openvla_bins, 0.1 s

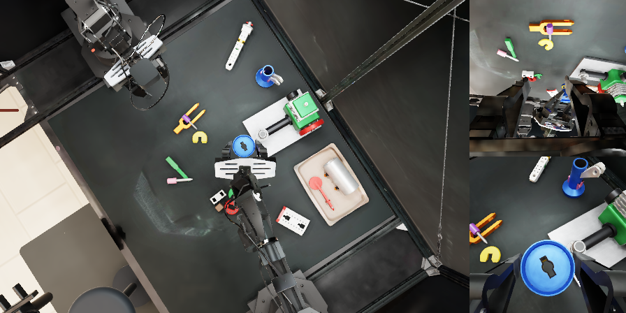R 24 -33 933, 0 -57 82, 100 0 0, 60. L -191 -170 860, 38 47 79, 73 -68 5, 44. Camera 1059, 0 -4 -100

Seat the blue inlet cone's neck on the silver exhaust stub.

128 128 128 128 128 128 68 128 128 128 128 128 128 173
